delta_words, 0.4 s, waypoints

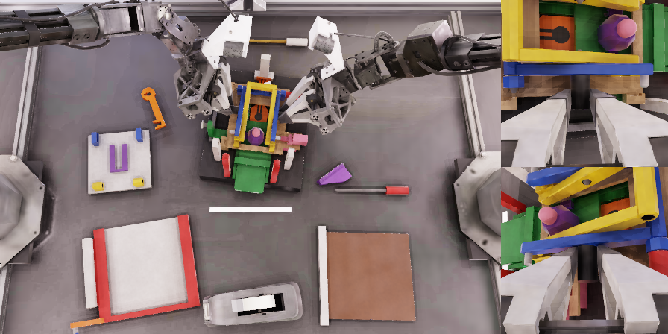R 79 731 323, -80 55 -22, 11 50 86, 13. L -30 726 338, 47 84 -29, -12 -26 -96, 13. Camera 798, 1 96 30, 100 -1 0

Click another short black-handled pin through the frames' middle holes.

R near 1 tipaway 0 open 15 L right 0 cw 1 open 10
